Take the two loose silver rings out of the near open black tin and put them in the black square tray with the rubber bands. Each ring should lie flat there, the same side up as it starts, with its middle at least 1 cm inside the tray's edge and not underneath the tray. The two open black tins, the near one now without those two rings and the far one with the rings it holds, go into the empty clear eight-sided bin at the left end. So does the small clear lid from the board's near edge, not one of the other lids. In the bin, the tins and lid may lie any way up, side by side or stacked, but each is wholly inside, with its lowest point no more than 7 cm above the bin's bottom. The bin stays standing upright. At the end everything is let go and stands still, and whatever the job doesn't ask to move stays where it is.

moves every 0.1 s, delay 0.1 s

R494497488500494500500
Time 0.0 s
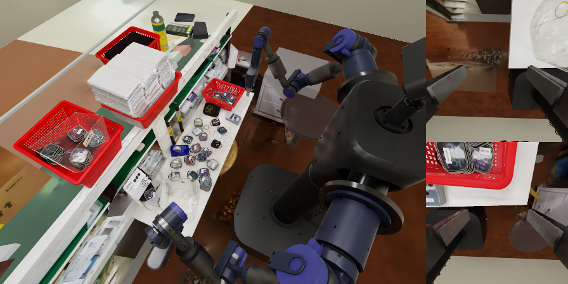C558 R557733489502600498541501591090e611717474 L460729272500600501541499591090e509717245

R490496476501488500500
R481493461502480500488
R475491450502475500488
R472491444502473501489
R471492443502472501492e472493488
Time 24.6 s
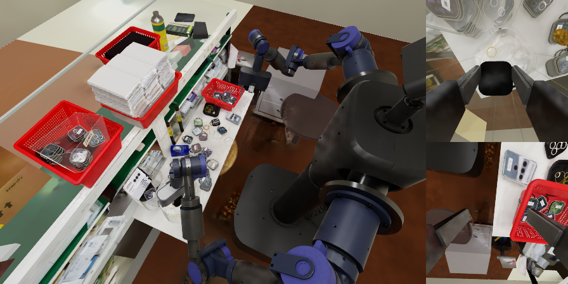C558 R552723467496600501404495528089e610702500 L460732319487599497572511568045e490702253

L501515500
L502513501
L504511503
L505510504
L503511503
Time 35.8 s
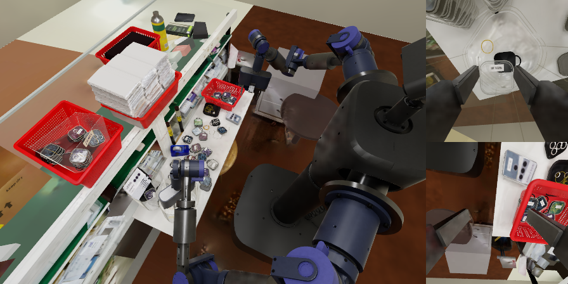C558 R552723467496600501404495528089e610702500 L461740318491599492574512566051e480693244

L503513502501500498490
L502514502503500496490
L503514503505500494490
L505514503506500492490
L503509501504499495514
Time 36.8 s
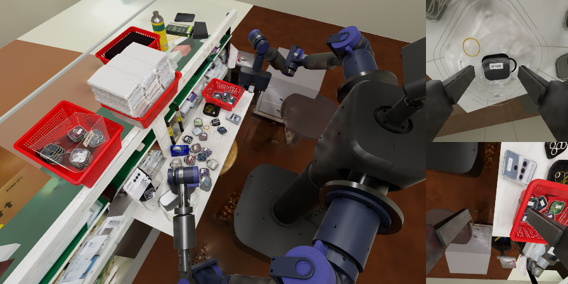C558 R552723467496600501404495528089e610702500 L464748320500600500575500566065e482696241

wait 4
L500488500
L500475500
L500465501
L500460501
L499449501503503502500
L499439501505505503500
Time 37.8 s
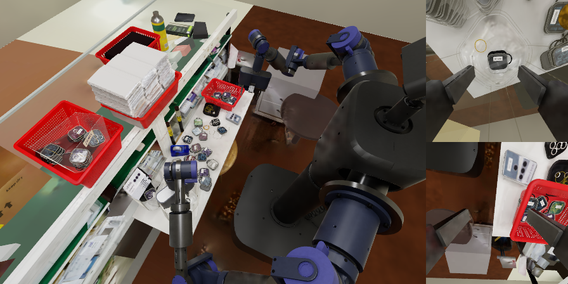C558 R552723467496600501404495528089e610702500 L464733320500600500575500566065e479691244

L502436509507506503508e491487520
L505437516508506504508e493486529
L514457537508506504500
L520475553507507504500
L524491561507507503500
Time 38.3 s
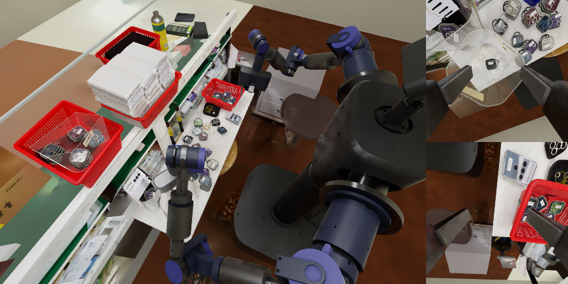C558 R552723467496600501404495528089e610702500 L467705331494599513582498557072e475685256

L525500563507506503500
L526507562506505503500e519505540
L526510561506505503500e522507538
L527515559506506503500
L526519558506506503500
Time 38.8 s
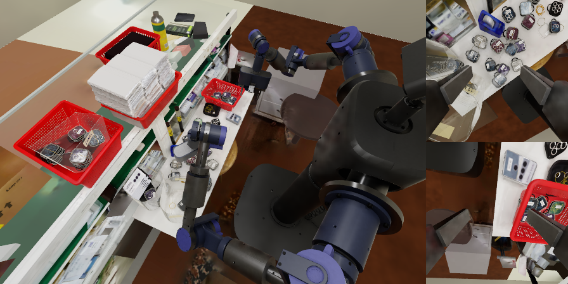C558 R552723467496600501404495528089e610702500 L479707364490596526588497548072e482685276

L526521558506506503500
L527521558506506503500
L527521557506505503500
L526521557506505503500e527504527
L527521557506506503500e527502527
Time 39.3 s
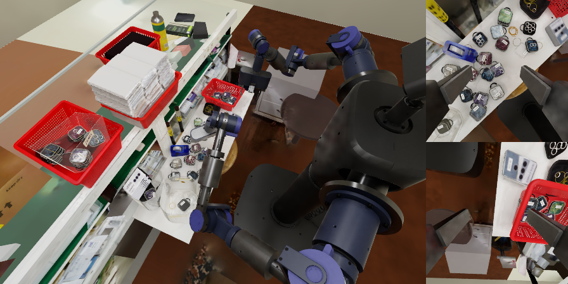C558 R552723467496600501404495528089e610702500 L491718395487592537592497539072e492687290

L528521558506506503500
L527520558506505503500
L527520557506505503500
L523524554505505503500
L519528552504505502500e521485526
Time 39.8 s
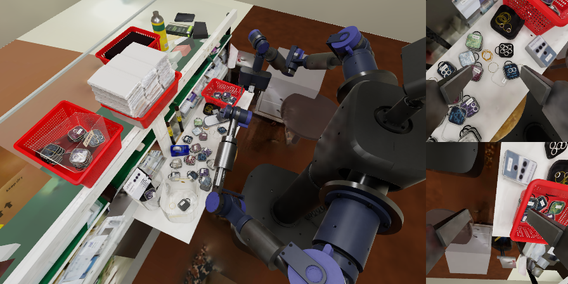C558 R552723467496600501404495528089e610702500 L503730425486587548596499529072e504686304

L509528536502503501500e513485520
L499526522
L497520513
L499513509
L500507504e498494503
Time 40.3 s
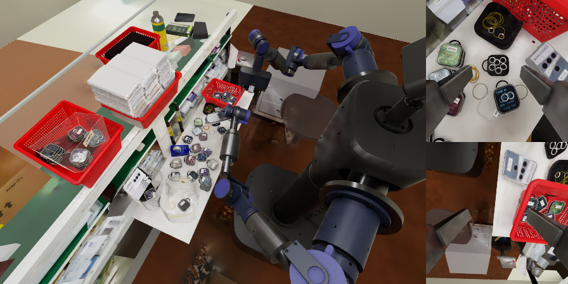C558 R552723467496600501404495528089e610702500 L505743440486585551597500526072e512681313

L500502501e495495500
hold
hold
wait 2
L498507504
L496513508
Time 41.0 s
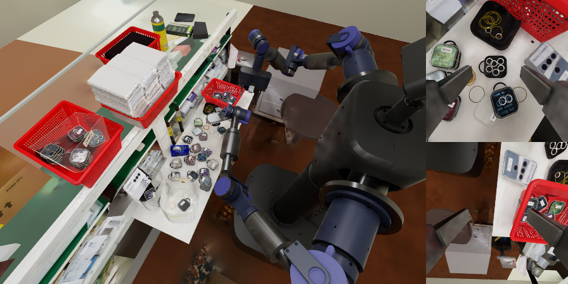C558 R552723467496600501404495528089e610702500 L505744441487585551597500526072e512679314

L497515510
L498515510
L499512508e504490508
L500508506e500489506
L498505505
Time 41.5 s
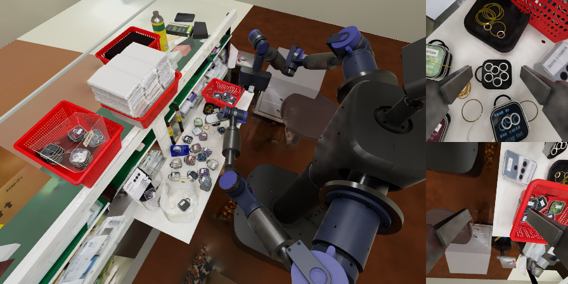C558 R552723467496600501404495528089e610702500 L504751446487585551597500526072e516677318

L498506504
L500504502500500500463
L501501501500500500463
L501500500500500500480
L500500500500500500491
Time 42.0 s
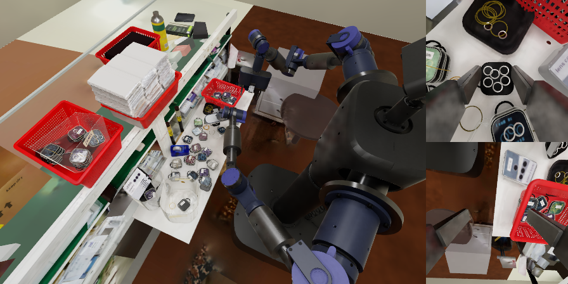C558 R552723467496600501404495528089e610702500 L503753447486585551597500526044e517675320

L500500500500500500491
L500500500500500500491
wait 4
L498487495
L497474491
L488468474498497499490
L484466458495495498490
L478470447493494497490e452495470
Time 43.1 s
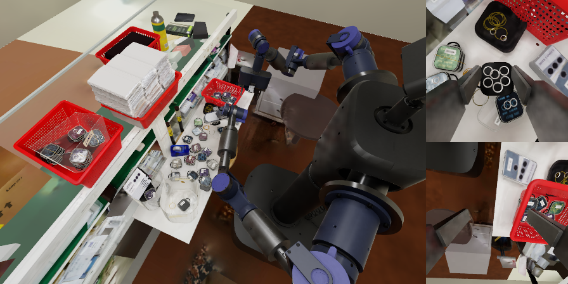C558 R552723467496600501404495528089e610702500 L502743439487586548596499528044e507675314

L478472444493494497490e456495469
L476474443493494497490
L478474443494494497490
L478474443494494497490
L478474443493494497490
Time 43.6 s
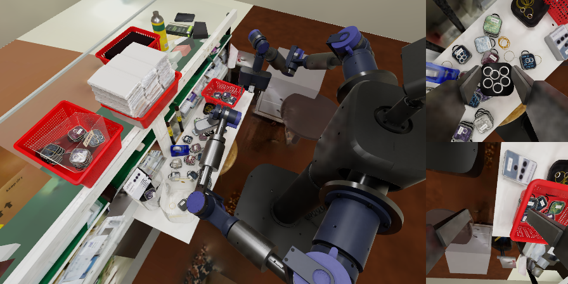C558 R552723467496600501404495528089e610702500 L492728409488593536592497539044e488674297

L479474443493494496490
L479474443493494496490e483503474
L479474443493493497490e486504475
L480475443493493497490
L479475443494494497490
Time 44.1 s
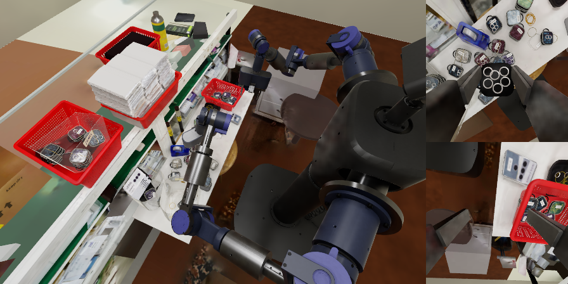C558 R552723467496600501404495528089e610702500 L482714379491597522587497550044e477673283

L479474443494494497490
L479481440493494496490
L478486439493494496490e490505470
L478495438493493497490e494511467
L479503439493493496490
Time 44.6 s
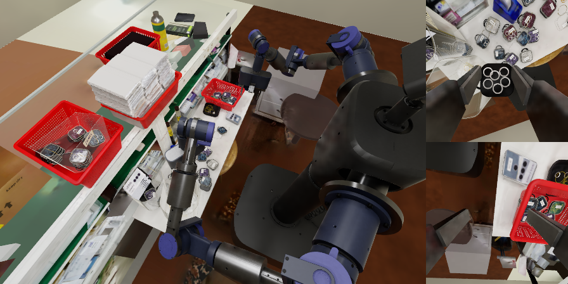C558 R552723467496600501404495528089e610702500 L472704347496599509580498560044e470672267

L481506444494494497490
L483506451495495497490
L488504465496497498490
L492503477e501507485
L496502490e502506494
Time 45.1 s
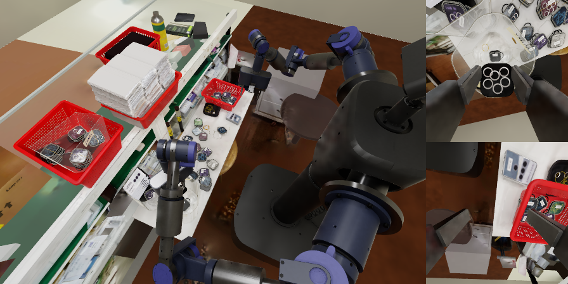C558 R552723467496600501404495528089e610702500 L464706322500600500574500567044e468675251

L499501497
hold
hold
L498513499499500502490
L495526498499500505490
L492543496497500508490
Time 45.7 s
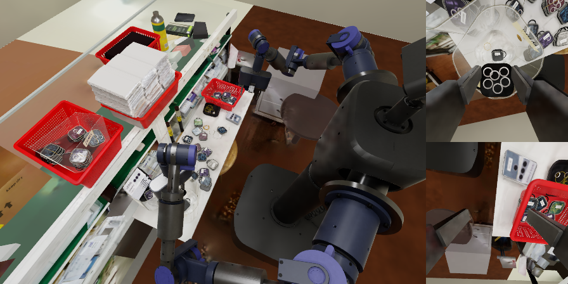C558 R552723467496600501404495528089e610702500 L463709321498600499575502567044e470678249

L490555495496500510490
L494553496498500506490
L499547497e516524489
L500532498e513519494
L502521500
